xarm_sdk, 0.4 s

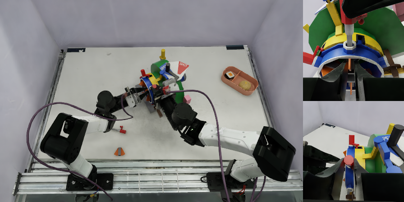R 307 16 277, 88 45 12, 45 -89 2, 15. L 347 47 198, 39 -91 12, -78 -39 -49, 11. Camera -165 18 971, 51 2 -86, -1 -100 -2
right.set_servo_cartesian([306.7, 16.3, 276.5, 9.1, -82.9, -162.1])
right.set_gripper_position(159)
left.set_servo_cartesian([347.1, 47.5, 197.7, -76.5, -59.5, -168.6])
left.set_gripper_position(118)

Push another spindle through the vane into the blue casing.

right.set_servo_cartesian([312.0, 17.7, 268.8, 8.5, -82.8, -161.6])
right.set_gripper_position(0)
left.set_servo_cartesian([347.1, 47.5, 197.7, -76.5, -59.5, -168.5])
left.set_gripper_position(0)
